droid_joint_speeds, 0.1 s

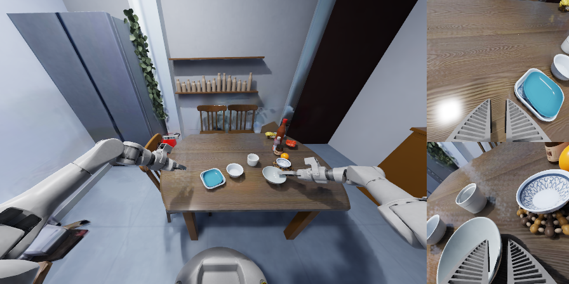R joints -23 -49 -12 -42 34 -37 61, 603 -432 51, 58 54 -61, 22 -83 -51, 29. L joints 30 60 17 -107 -86 64 11, 581 223 140, 50 -38 -78, -35 -91 22, 24. Base. Camera 51 27 689, 83 0 -56, -1 -100 -2

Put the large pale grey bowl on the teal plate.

[-0.02, 0.04, 0.09, -0.03, -0.11, 0.00, -0.03, 0.88, 0.00, 0.00, 0.00, 0.00, 0.00, 0.00, 0.00, 0.80, 0.000, 0.000, 0.00]
